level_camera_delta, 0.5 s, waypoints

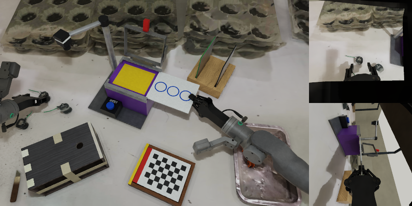R 121 639 396, -72 0 69, 0 -100 1, 4. L -417 678 422, 5 70 71, 100 0 -7, 57. Camera 752, 0 86 51, 100 0 0

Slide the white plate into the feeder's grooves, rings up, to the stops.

R458500516500500499496 L500500500500500500501
